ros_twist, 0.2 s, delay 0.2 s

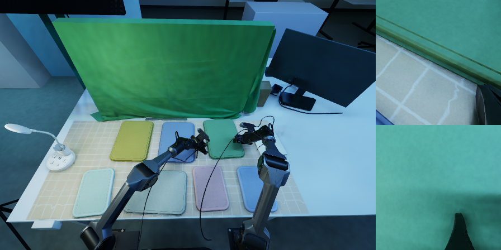R 513 -376 24, 34 32 -88, 7 -95 -32, 54. L 488 -161 14, 39 -60 -70, -83 -56 1, 0. Camera -43 -36 870, 63 -2 -78, 0 -100 2

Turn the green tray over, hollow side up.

right_twist: {linear: {x: 0.002, y: 0.019, z: 0.007}, angular: {x: -0.02, y: -0.01, z: -0.01}}
right_gripper: {position: 0.054}
left_twist: {linear: {x: 0.002, y: -0.006, z: 0.001}, angular: {x: 0.00, y: 0.00, z: 0.00}}
left_gripper: {position: 0.000}
